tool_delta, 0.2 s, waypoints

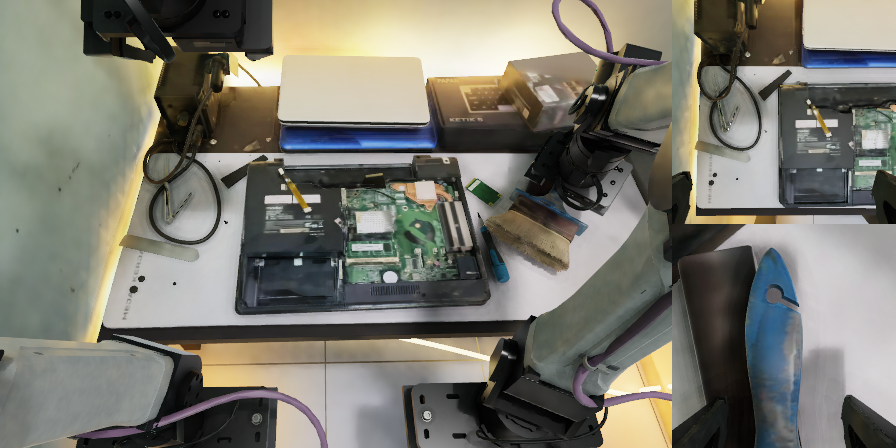R 346 521 398, 25 92 31, 79 -1 -61, 59. L -117 253 347, -1 89 46, 100 0 3, 90. Camera 563, 1 84 54, 100 -1 0

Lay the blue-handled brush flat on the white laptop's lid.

R501497502502500498500
